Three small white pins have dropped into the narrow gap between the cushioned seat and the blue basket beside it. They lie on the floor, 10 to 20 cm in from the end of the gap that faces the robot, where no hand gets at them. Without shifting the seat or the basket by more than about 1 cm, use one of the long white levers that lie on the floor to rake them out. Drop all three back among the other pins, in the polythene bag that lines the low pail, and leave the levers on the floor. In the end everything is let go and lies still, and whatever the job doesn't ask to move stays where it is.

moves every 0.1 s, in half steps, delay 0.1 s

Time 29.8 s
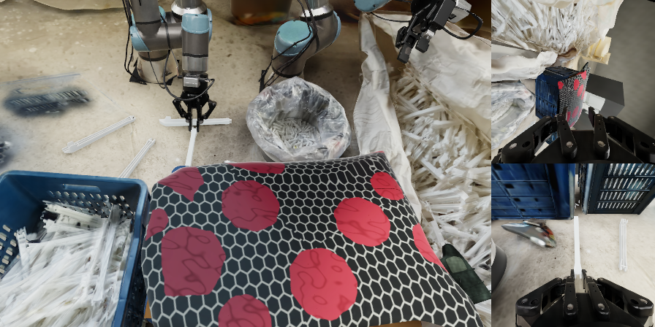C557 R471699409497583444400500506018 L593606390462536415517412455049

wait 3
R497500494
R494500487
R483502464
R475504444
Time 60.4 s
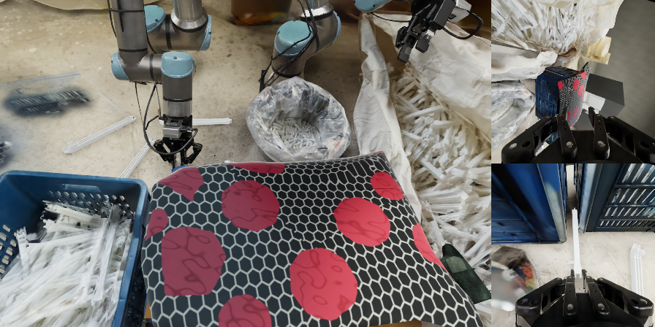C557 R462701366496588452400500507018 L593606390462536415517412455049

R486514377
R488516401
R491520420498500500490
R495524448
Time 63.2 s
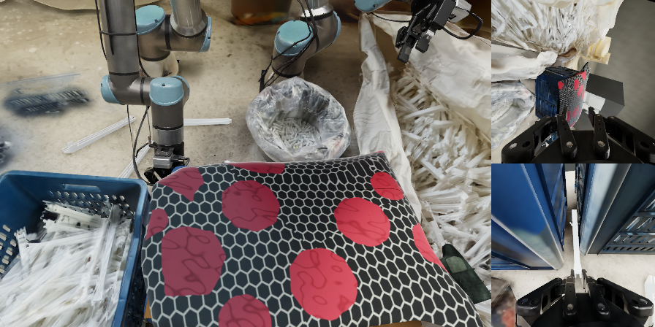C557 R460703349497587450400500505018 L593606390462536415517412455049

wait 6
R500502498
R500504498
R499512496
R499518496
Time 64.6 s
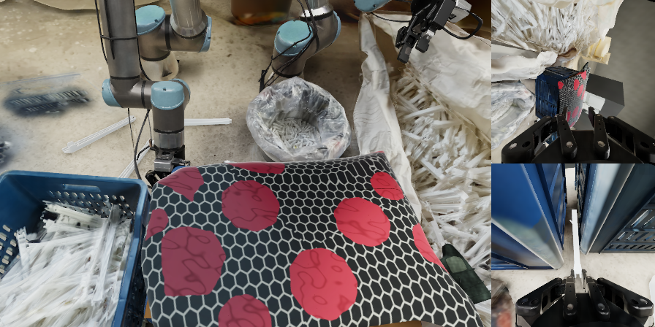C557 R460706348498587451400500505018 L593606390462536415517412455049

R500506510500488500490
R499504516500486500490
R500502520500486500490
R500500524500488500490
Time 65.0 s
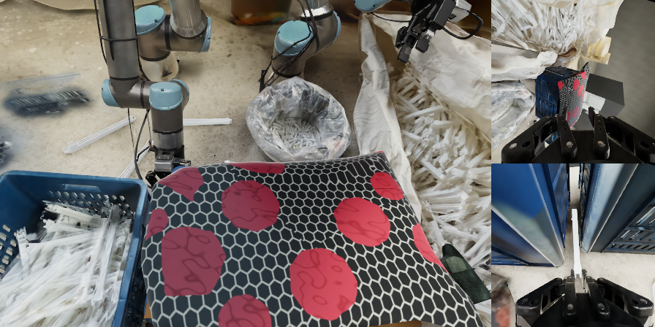C557 R460707350500587451400500500018 L593606390462536415517412455049

R501498528498492500490
R500498533
R501498538498500500490
R502498544
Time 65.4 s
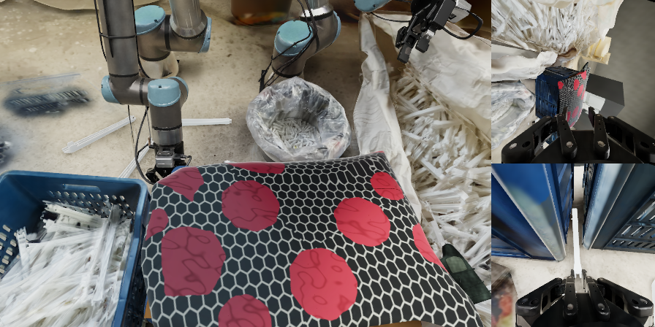C557 R460707353502587451400500497018 L593606390462536415517412455049

R505498550500506500490
R506498556500508500490
R510498563500508500490
R511498569500508500490
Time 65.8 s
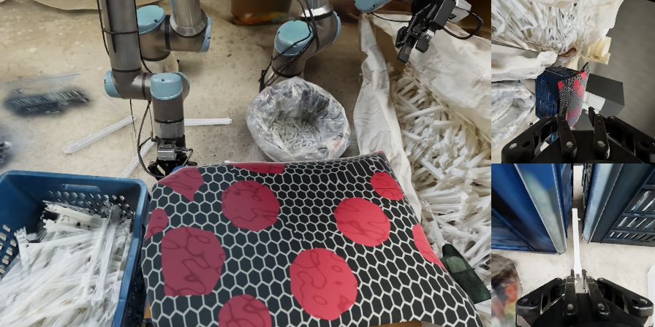C557 R461707359501587451400500499018 L593606390462536415517412455049

R511498573500510500490
R512498577500510500490
R512498577500510500490
R514498579500510500490
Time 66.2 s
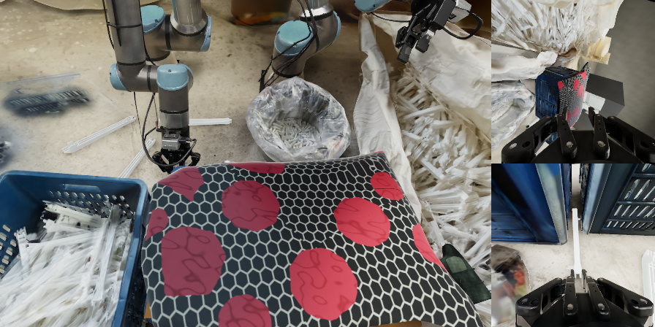C557 R462707368499587451400500503018 L593606390462536415517412455049

R512498579500508500490
R512498579500508500490
R510496579500506500490
R510496579
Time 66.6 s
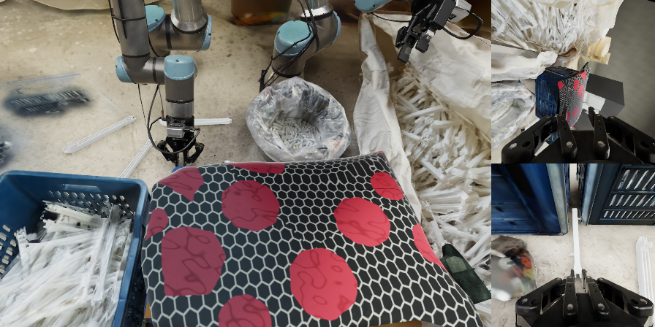C557 R464707377497587451400500506018 L593606390462536415517412455049

R510496579
R509496580
R509498580500502500490
R509498580
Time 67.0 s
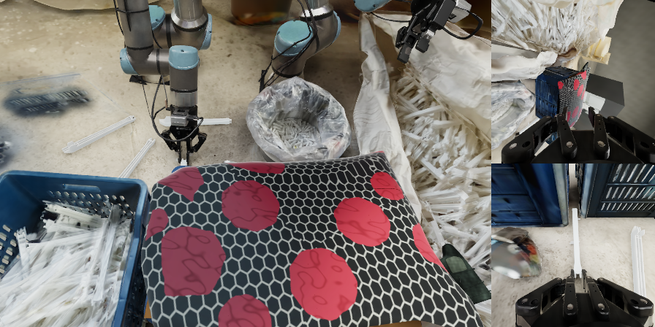C557 R465707387497587451400500507018 L593606390462536415517412455049

R509498580
R509498580500504500490
R508496576
R505496574
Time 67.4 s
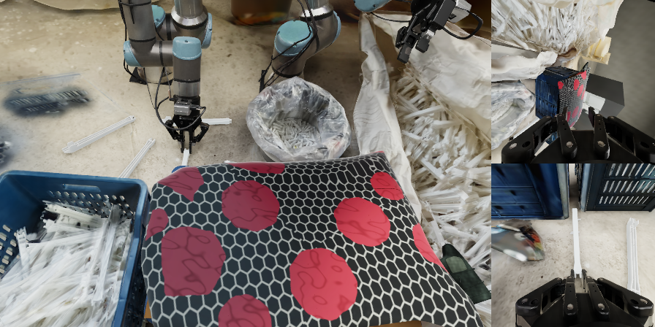C557 R466707396496587452400500508018 L593606390462536415517412455049

R504496568
R504496564
R503496560
R503498558502500500490
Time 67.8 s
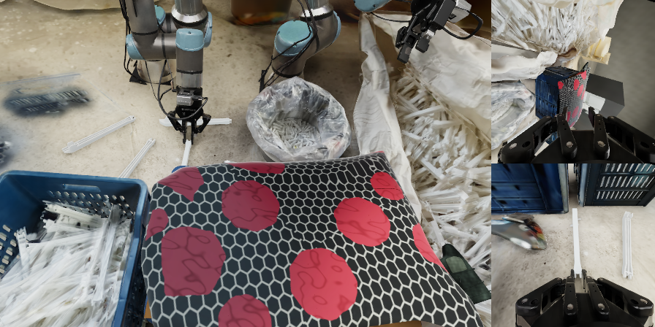C557 R467706404496587452400500509018 L593606390462536415517412455049

R503498548
R501498540
R501494526
R501490516
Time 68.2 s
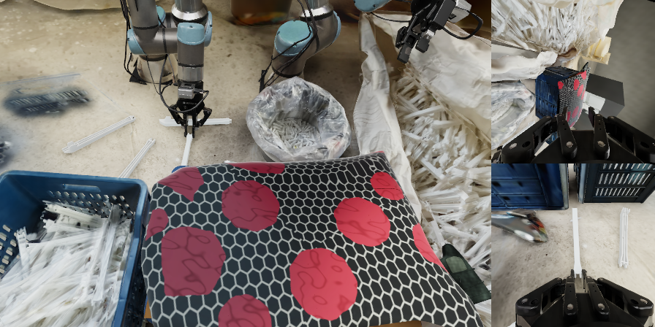C557 R467706410496588452400500509018 L593606390462536415517412455049

R499480508
R500472502
R500470500
R500472498
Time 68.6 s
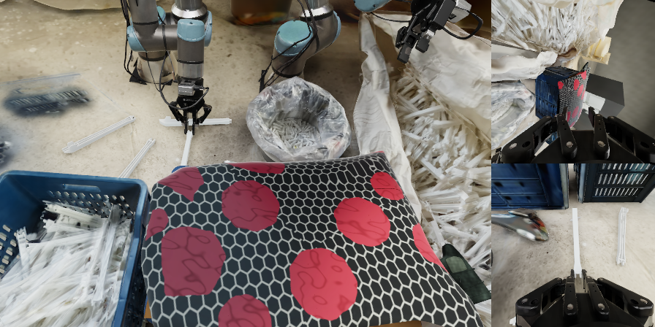C557 R467704411496588453400500509018 L593606390462536415517412455049

R500478498
R500486498
R500492498
R500496498
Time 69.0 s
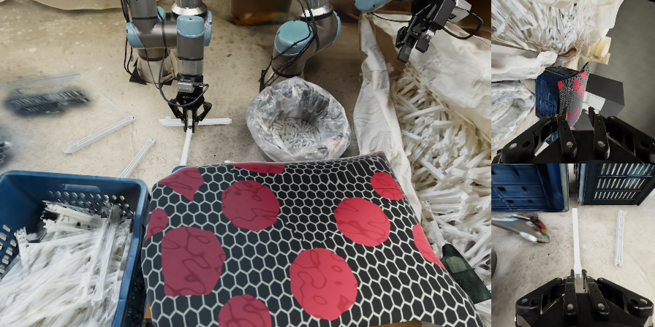C557 R467702410496588453400500509018 L593606390462536415517412455049

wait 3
R502498500502506500490
R502498498502512500490
R506498497504530499490
R508498497504544499490
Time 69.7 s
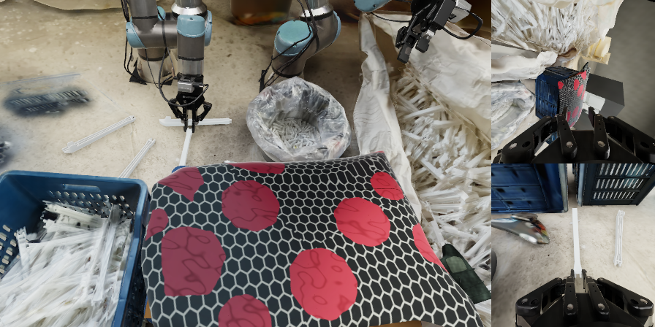C557 R467701410494588453401500512018 L593606390462536415517412455049

R509500496504558499490
R511502494504566499490
R511510496500558500490
R509518496498548502490
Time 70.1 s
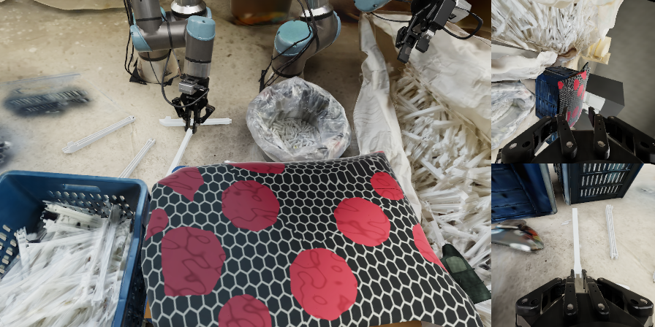C557 R468701409484589457406500535018 L593606390462536415517412455049

R508530499494532503490
R504538501492520503490
R502536502492510503490
R502532502492506503490
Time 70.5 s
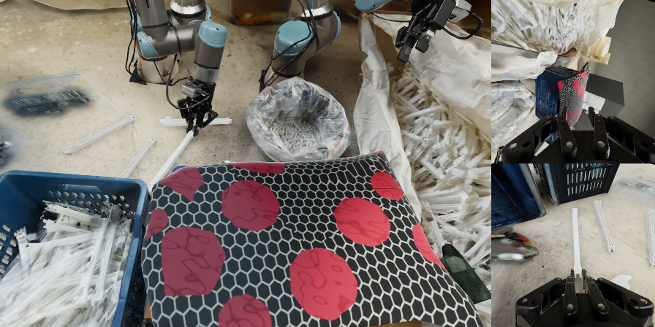C557 R469704409478588458412500547018 L593606390462536415517412455049

R501524504
R500516502
R500510502
R500506502
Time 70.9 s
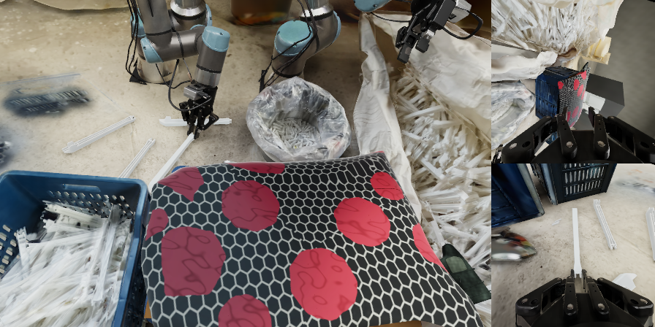C557 R469707409476587456412500548018 L593606390462536415517412455049

R498504502
R498504502
R498504502
R500502502
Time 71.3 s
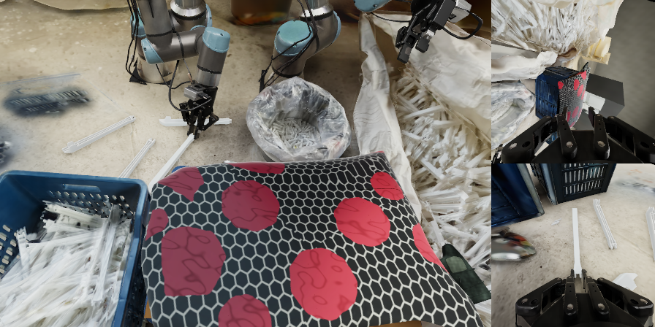C557 R469707409476587456412500548018 L593606390462536415517412455049

hold
hold
hold
R500500500502500500518
R500500500502500500518
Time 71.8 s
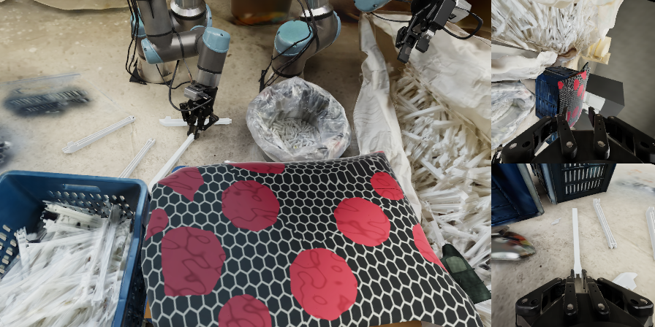C557 R469707409476587456412500548018 L593606390462536415517412455049

R500500500500500500518
R500498498500500500518
R500488498500500500517
R500480498
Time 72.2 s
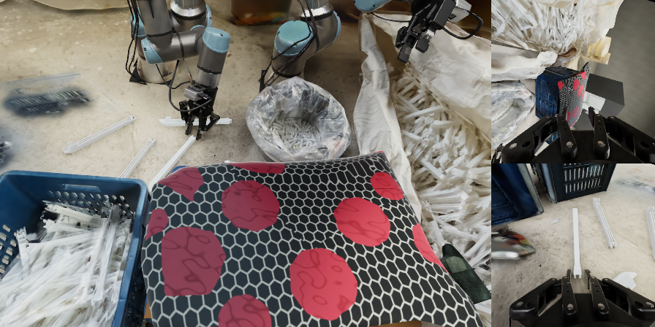C557 R469707410476587457412500548036 L593606390462536415517412455049

R499460494500502498500
R498440490502504498500
R491436461510524490500
R485436432519544482500
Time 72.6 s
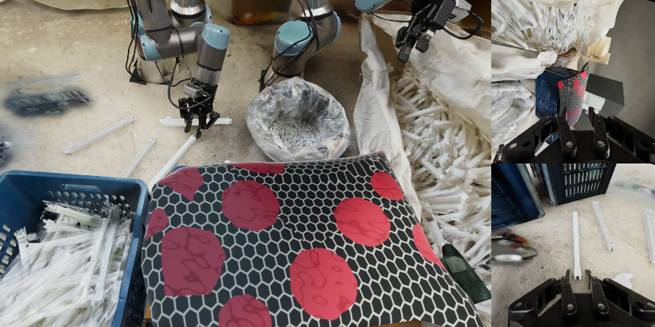C557 R469702408476587458413500549036 L593606390462536415517412455049

R476448389529574470500
R467460354538596461500
R460476328538614452505
R458488313537624446505
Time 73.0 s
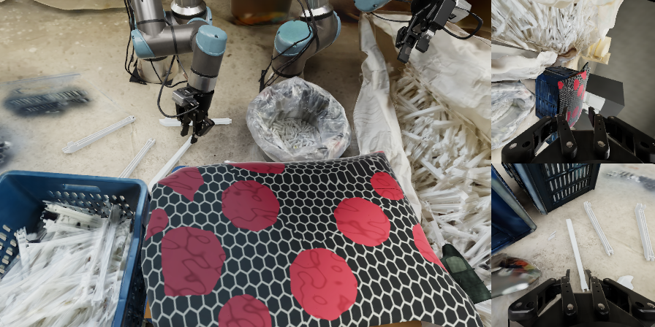C557 R467697394478594476432502574036 L593606390462536415517412455049

R457500309530628444507
R457508309524628445507
R464512338518608454505
R470514367514588463500
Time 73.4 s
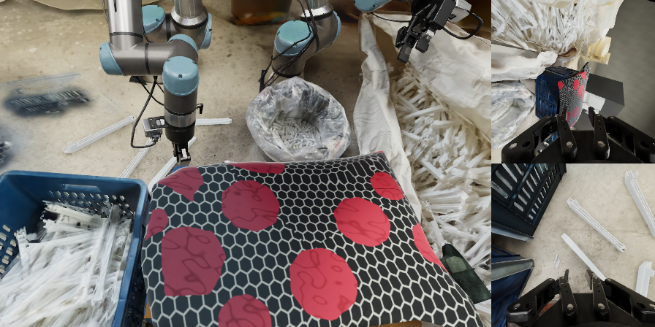C557 R462696372493600496479502598042 L593606390462536415517412455049

R480512412508558476500
R488508445505536485500
R493506473502520491500
R497504486501510496500
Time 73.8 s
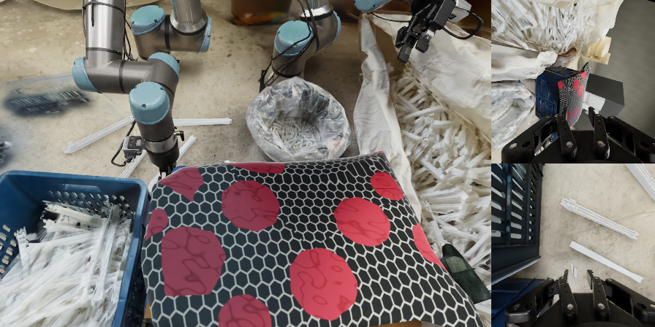C557 R460697361503600500503500600043 L593606390462536415517412455049

R499504494
R500504498
R500504500
hold
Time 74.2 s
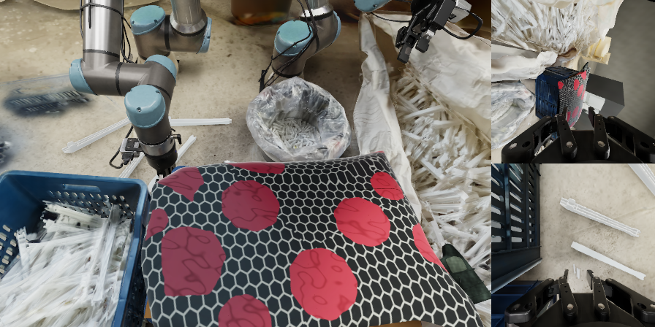C557 R460697361504600500505500600043 L593606390462536415517412455049

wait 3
R502508502
R504514501
R511534502500498500494
R518550501500498500494
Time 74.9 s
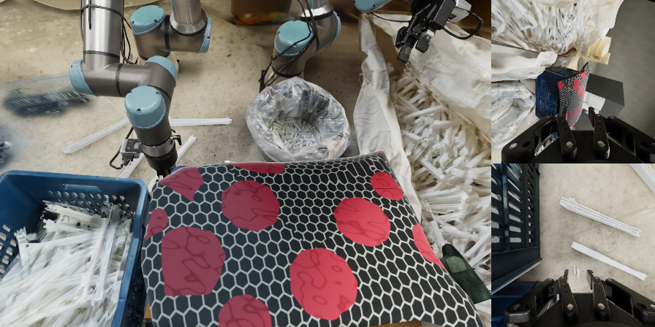C557 R460699360504600500505500600043 L593606390462536415517412455049

R521560502500500500491
R521566502500500500490
R517558503500500500493
R513548502
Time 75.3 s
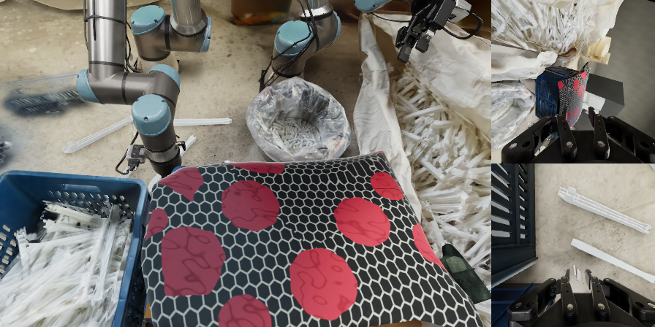C557 R462706360504600500505500600036 L593606390462536415517412455049

R508536501
R504526501
R502516502
R502508502
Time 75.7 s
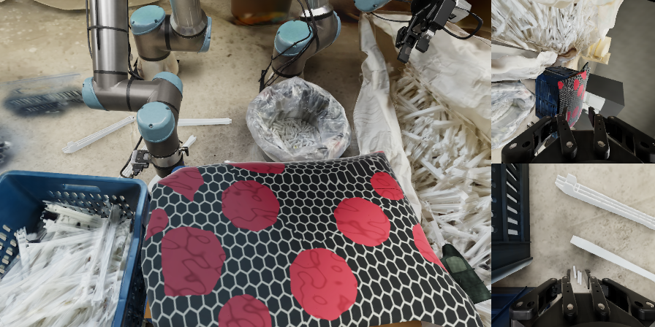C557 R463710360504600500505500600033 L593606390462536415517412455049

R502504502500500500466
R502502502500500500466
R502500502500500500466
hold
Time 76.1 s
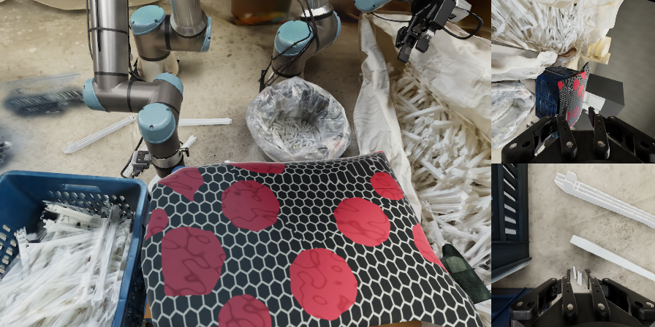C557 R463710360504600499505500600025 L593606390462536415517412455049

R500500500500500500475
R500500500500500500488
R500498490500500500489
R500498488500500500489
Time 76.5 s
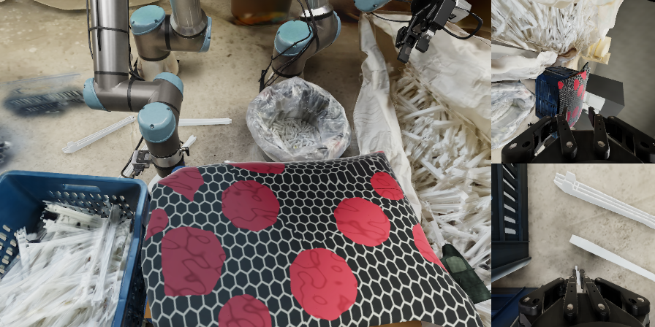C557 R463710361504600500505500600011 L593606390462536415517412455049

R500498488
R498498490
R499498494
R499498496
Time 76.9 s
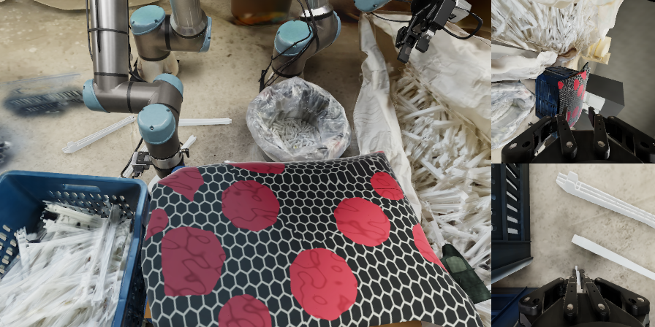C557 R463710360504600500505500600010 L593606390462536415517412455049

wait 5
R500498502
hold
R500492502
R500488502
R499480506
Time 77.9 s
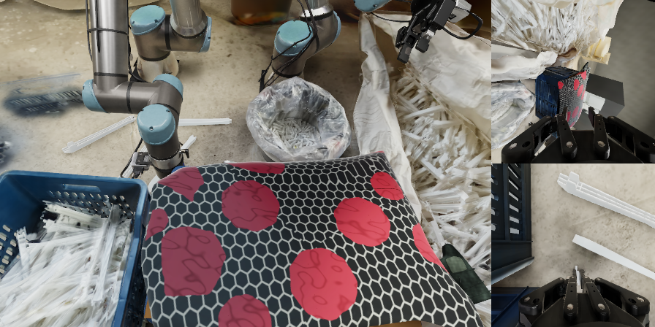C557 R463710359504600500505500600010 L593606390462536415517412455049

R500472510
R501464514
R501458518
R502462520
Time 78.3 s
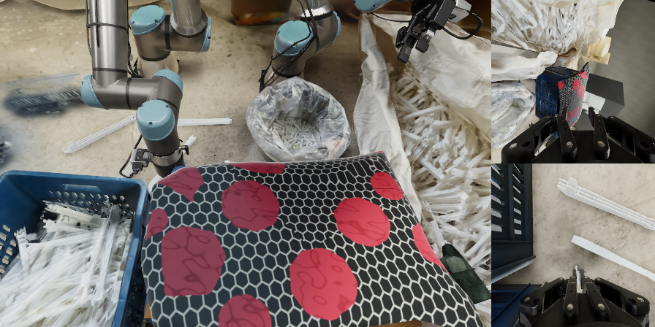C557 R463706360504600500505500600010 L593606390462536415517412455049

R501468518
R502478512
R501486508
R501492506
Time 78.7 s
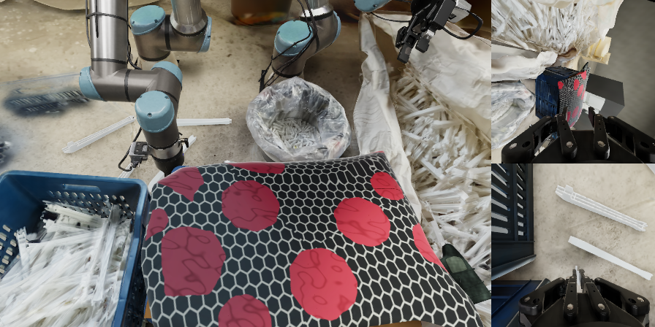C557 R463702362504600500505500600010 L593606390462536415517412455049

R503496504
hold
hold
hold
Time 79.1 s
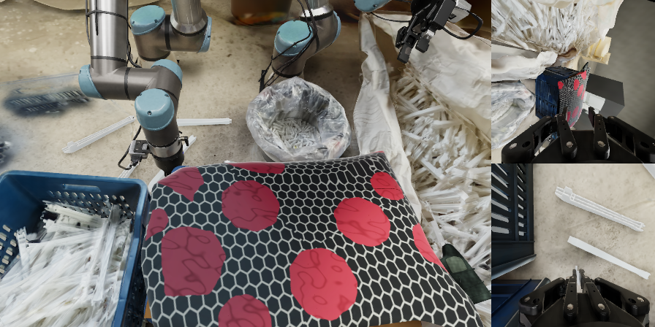C557 R463702363504600500505500600010 L593606390462536415517412455049

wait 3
R511486506
R523470514
R553428533
R582390548
R609354563
R627330574
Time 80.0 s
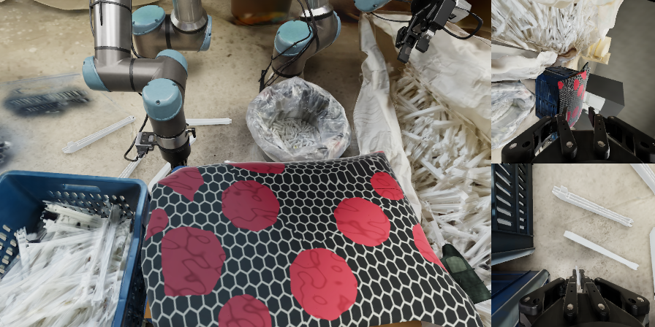C557 R470693367504600500505500600010 L593606390462536415517412455049

R637318583
R642312588498502500490
R646332585498516500490
R647354583500532500490
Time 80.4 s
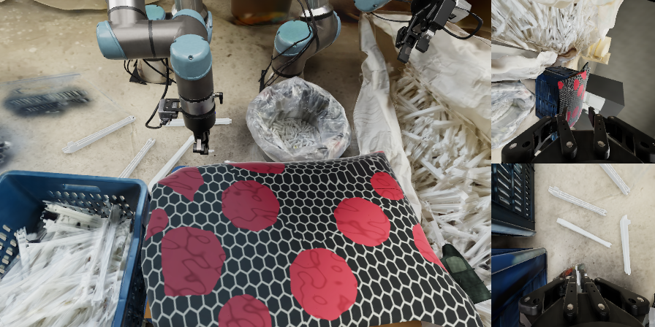C557 R487672377504600500505500600010 L593606390462536415517412455049

R646394577500556502490
R647426571500574502490
R646452565501588504490
R648466562503598504490
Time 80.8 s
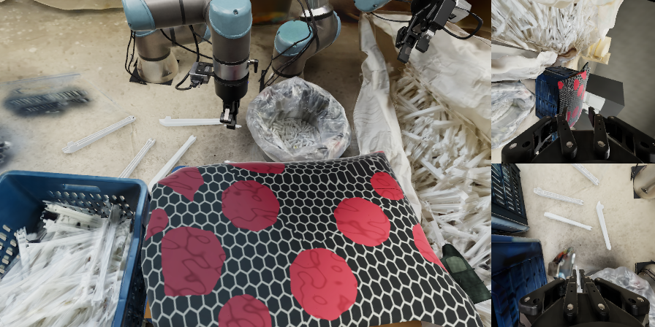C557 R505659386503600499529500596010 L593606390462536415517412455049

R647478560503602504490
R649480560503604504490
R647492560502598502490
R647502560500590502490
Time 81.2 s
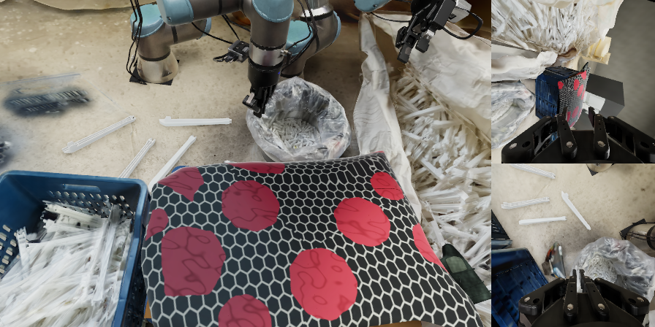C557 R522657393501600499566500575010 L593606390462536415517412455049

R643526561500566502490
R639548562500546502490
R620572553500528502490
R600592545500514500490
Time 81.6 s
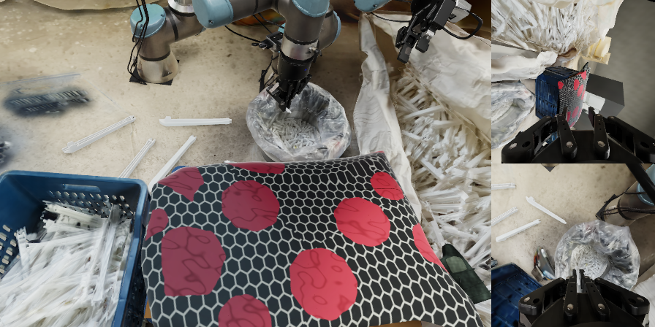C557 R539660401500600500583500555010 L593606390462536415517412455049

R569610530500508500490
R544624518
R522630510
R511632504
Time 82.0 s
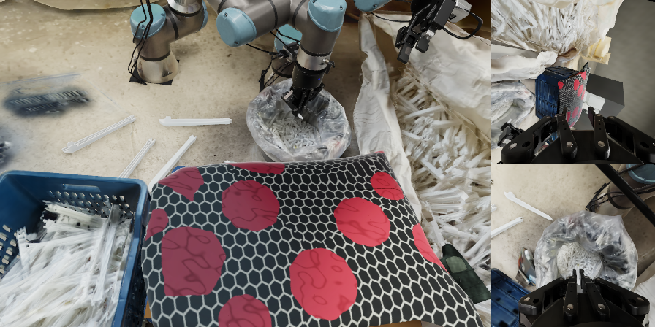C557 R547673404500600500585500553010 L593606390462536415517412455049

R505612503
R502592502
R500562500
R500538500
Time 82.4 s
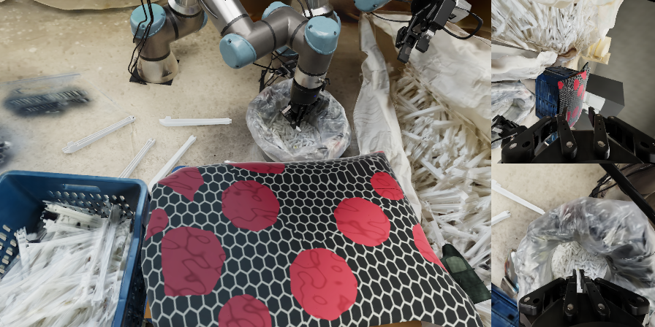C557 R548686404500600500585500552010 L593606390462536415517412455049

R500522500
R500512500
R500508500
R502504500
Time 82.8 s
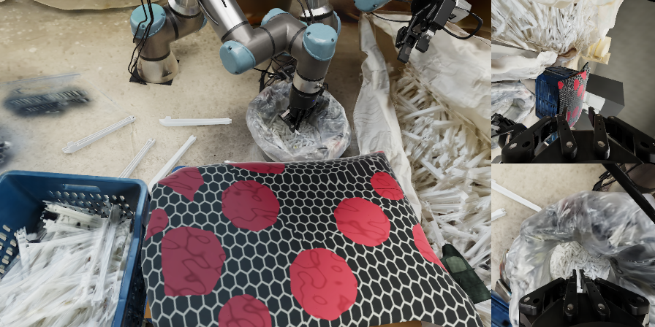C557 R547688404500600500585500552010 L593606390462536415517412455049

hold
hold
hold
hold
